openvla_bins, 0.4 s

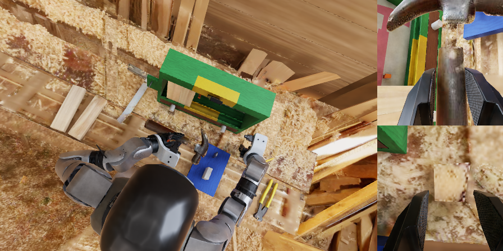R 230 90 888, 4 -26 96, 94 34 6, 43. L -25 50 751, 72 -12 68, -32 81 48, 26. Camera 857, 16 -23 -96

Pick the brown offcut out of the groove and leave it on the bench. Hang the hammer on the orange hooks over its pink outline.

128 125 137 128 128 129 103 150 124 125 158 147 136 0
